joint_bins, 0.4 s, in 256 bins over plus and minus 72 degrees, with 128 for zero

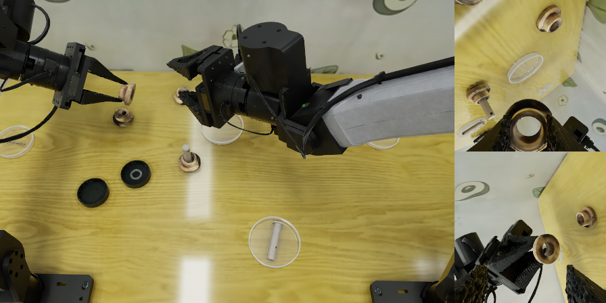R joints 50 99 50 32 -8 96, 304 85 162, 51 80 -30, -27 -18 -95, 57. L joints 3 92 58 -41 50 -61, 318 200 119, 20 -76 -62, 77 -28 58, 28. Camera -86 1 564, 54 2 -84, 2 -100 0

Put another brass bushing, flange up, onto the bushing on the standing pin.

128 128 128 128 128 128 157 126 136 127 133 147 105 0
